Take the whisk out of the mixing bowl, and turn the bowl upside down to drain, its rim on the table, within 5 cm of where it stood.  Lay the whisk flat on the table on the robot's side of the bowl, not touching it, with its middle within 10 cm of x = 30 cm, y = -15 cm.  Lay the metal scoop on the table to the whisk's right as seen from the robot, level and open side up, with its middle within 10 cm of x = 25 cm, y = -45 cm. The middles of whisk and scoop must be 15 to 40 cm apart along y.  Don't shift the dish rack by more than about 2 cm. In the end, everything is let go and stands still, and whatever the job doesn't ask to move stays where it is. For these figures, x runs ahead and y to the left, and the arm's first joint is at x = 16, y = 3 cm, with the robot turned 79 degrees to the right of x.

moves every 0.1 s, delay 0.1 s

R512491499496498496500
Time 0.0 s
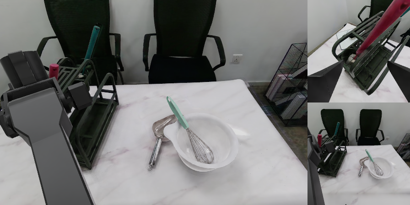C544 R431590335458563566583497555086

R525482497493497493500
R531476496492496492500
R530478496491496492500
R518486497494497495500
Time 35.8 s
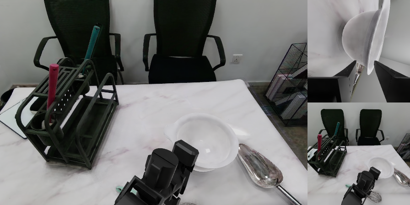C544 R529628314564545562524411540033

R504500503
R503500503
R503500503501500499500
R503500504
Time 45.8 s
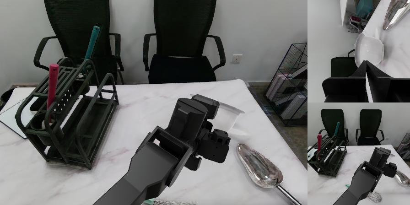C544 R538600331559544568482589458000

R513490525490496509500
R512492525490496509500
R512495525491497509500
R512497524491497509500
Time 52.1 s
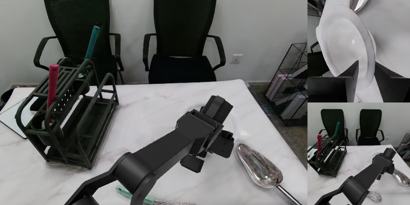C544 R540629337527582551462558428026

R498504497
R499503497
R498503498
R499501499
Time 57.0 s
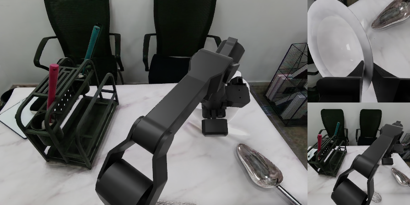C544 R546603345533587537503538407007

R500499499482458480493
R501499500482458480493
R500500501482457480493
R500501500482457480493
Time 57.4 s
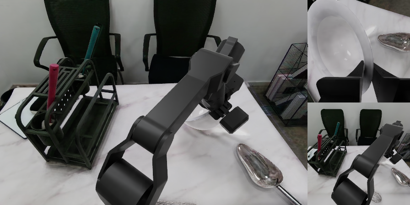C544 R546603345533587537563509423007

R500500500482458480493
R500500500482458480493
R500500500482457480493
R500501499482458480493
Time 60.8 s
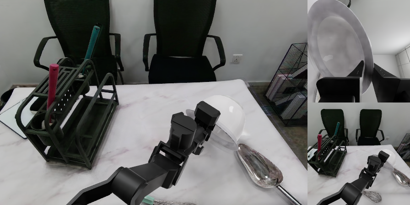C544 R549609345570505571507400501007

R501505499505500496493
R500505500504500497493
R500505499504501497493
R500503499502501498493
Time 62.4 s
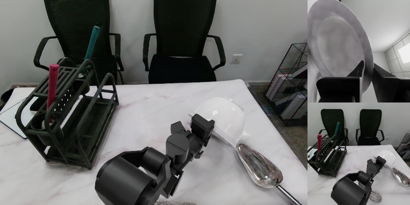C544 R549615344571490570496401489007

hold
R497504497500500500514
R494508495
R494508495
R494509494498501501492
R492511493497501502500
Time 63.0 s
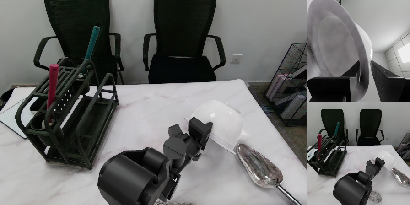C544 R547617343571489570496401489019

R491510492497500502500
R493509494497500502500
R494510494497500502500
R493512494496500503500
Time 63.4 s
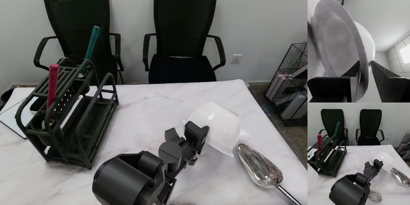C544 R544619340571492570497400491019

R492515493495500503514
R495512495497500502500
R495513495497500502500
R495510495497500502490
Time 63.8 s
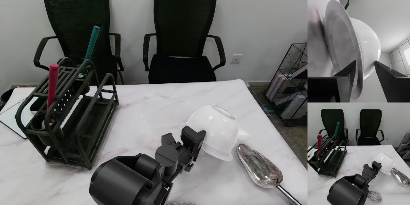C544 R541623338571497570500400496034

R494512495497500503493
R495511495497500503493
R496510496497500502495
R497510496497500502505
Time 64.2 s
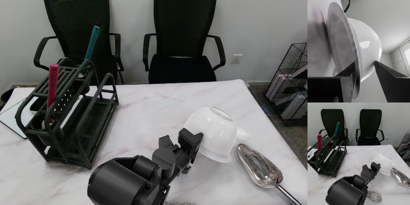C544 R539624336571498571501400496031

R496511497497500502505
R497513496496501502500
R497508497498500502500
R497507497498500502500
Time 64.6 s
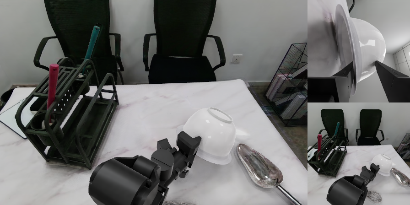C544 R538628335571503570504400501038

R497508498
R497507498498500501500
R498506498
R499507498498500502514
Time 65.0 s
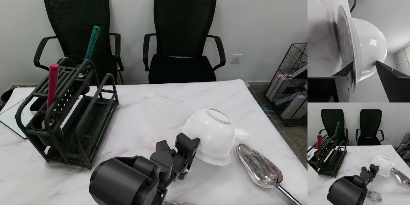C544 R537629334571504570504400502038

R499507498497500502514
R498507498497500502507
R498506498
R498505498498500501500
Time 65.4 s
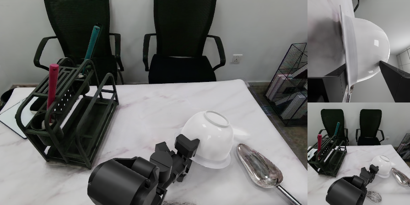C544 R537632333571508570507400505054

R498506498498500502500
R498507498498500502500
R498507498498500502500
R498508498497500502500
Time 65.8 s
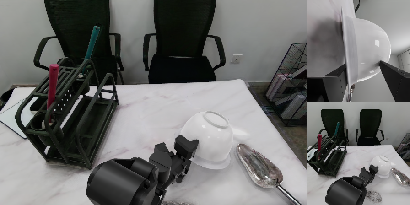C544 R536633333571510570508400506054

R499506499
R499505499
R499503500
R500504499
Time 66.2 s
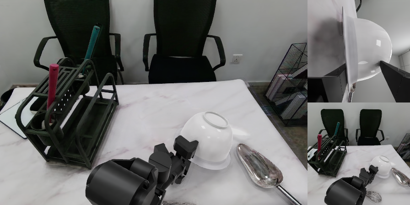C544 R536634333571511570508401507055

R500503499
R500503499
R499503499
R499502500
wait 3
R498504499497500503512
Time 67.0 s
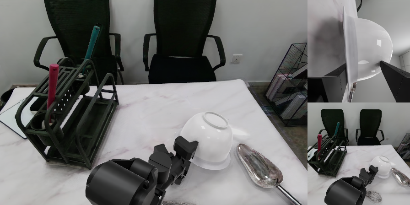C544 R536634333571512570509401508055

R497508497493500506512
R495510496492500508519
R494507495493500509510
R493509494492500509506
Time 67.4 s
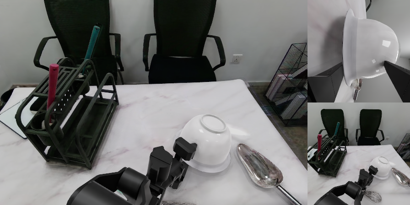C544 R534639331569526568518404519078

R495504497495500505500
R494501496494500507504
R492501494492500510506
R492502495492500509500
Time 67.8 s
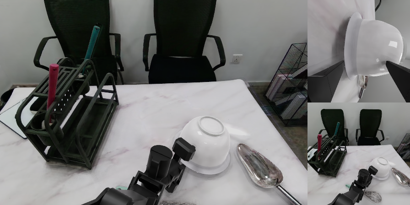C544 R531642328565541564529409529083

R492496495493499508500
R492490494493499509500
R492492493492500509500
R490479492494500507500
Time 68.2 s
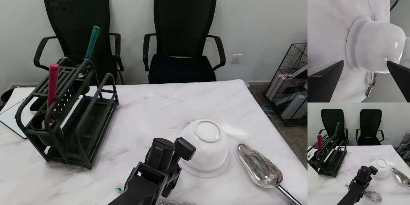C544 R527643325558558557541419542085

R488466490495500507500
R488455488496500505500
R488452489498500503500
R493469494
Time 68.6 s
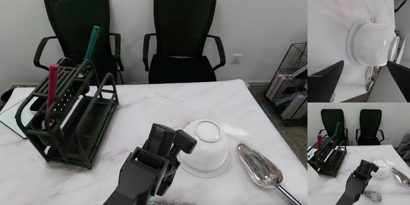C544 R523630321552568552548426548085

R498488498
R501497501
R500498501
R501497501
R501497502
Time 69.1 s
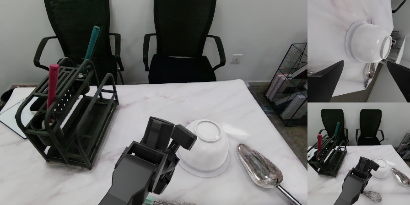C544 R522625319552568552548427548085

R500497501
R500498500
hold
hold
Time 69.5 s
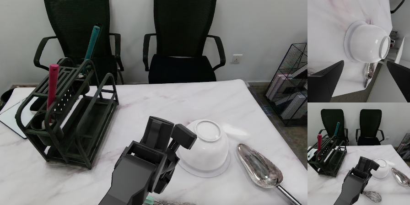C544 R522624320552567552548426547085

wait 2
R504500504497500503500
R508501508494499506500
R511500510493499507500
R509501507493499506500
R509500508494499506500
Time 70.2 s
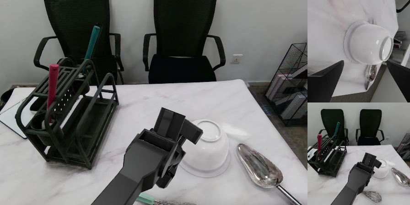C544 R525624322547575547553433552085

R509501509493499507500
R510501509492499508500
R509500507494499506500
R508500507494499505500
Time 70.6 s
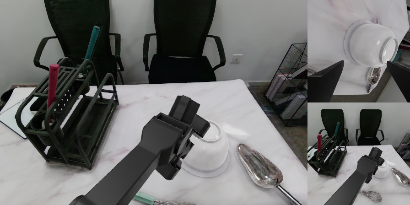C544 R529625326539583540558444559085

R508501508494499506500
R509500507494500506500
R508501506494499506500
R505500505495499504500
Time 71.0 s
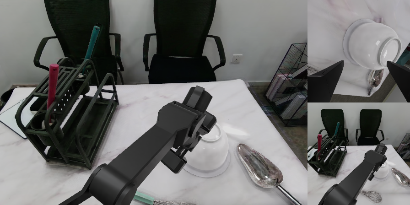C544 R532625329532589533562454563085

R505502504496500503500
R505503504496500504500
R504504504497500504500
R504504503496499503500
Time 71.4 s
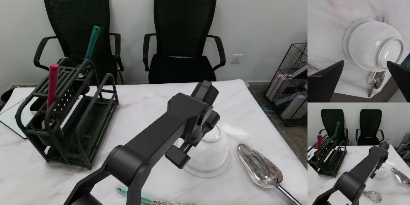C544 R534626330527592528564461566085

R504504503497499503500
R504502503497500503500
R502504502
R501504501
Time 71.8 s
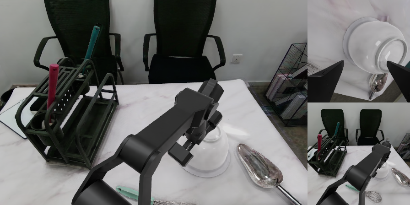C544 R535627332523594525565466568085

R500505501
R500506501
R500506500499500501500
R501505500
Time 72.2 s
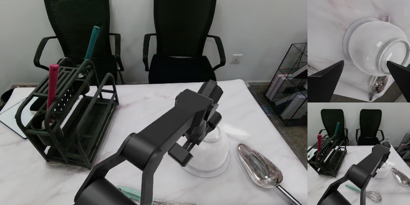C544 R535629332522594524565467568085

R501505501
R501504500
R500505500499499501500
R500505500
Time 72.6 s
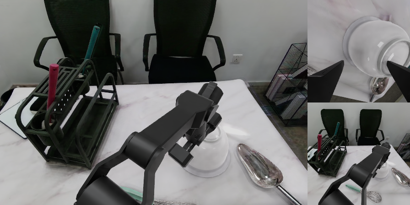C544 R536630332522594524565467568085

R500504500
R499504499
R500504499
R499504499
R499504499
R499504499
R499504499
R499504499
R495504495
R491503492
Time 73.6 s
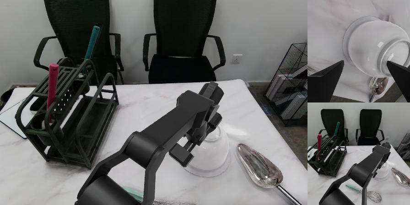C544 R536630333522594525565467568085

R489504489
R489504488
R489503489
R489503488
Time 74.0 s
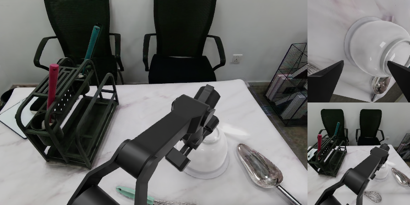C544 R533630329522594525565466569086

R492493492
R496482496
R497472497
R496468496
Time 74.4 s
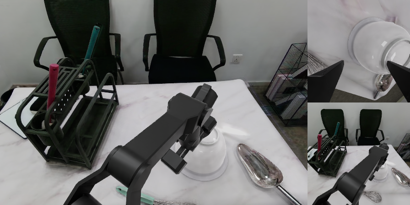C544 R530626326521595523565469569085

R495466494
R494466494
R496480496
R499493498
